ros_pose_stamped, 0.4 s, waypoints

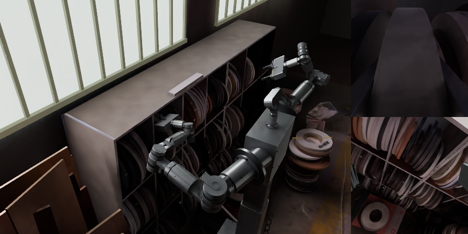R 261 -608 582, 81 -1 -59, 27 -88 39, 96. L 755 81 375, 96 -4 -29, -4 -100 0, 22. Base. Camera -316 1438 1587, 45 -69 -56, -84 -55 0
right_pose: {position: {x: 0.2608, y: -0.6082, z: 0.5818}, orientation: {x: 0.865, y: 0.216, z: 0.439, w: 0.114}}
right_gripper: {position: 0.0958}
left_pose: {position: {x: 0.7552, y: 0.0813, z: 0.3752}, orientation: {x: 0.802, y: -0.017, z: 0.596, w: 0.014}}
left_gripper: {position: 0.0217}
base: {forward: 0.0000, left: 0.0000, turn_left: 0.000}

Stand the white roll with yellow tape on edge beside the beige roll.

right_pose: {position: {x: 0.2607, y: -0.6082, z: 0.5820}, orientation: {x: 0.865, y: 0.216, z: 0.439, w: 0.114}}
left_pose: {position: {x: 0.7622, y: 0.0817, z: 0.3710}, orientation: {x: 0.802, y: -0.017, z: 0.596, w: 0.014}}
left_gripper: {position: 0.0000}
base: {forward: -0.0001, left: 0.0003, turn_left: 0.001}
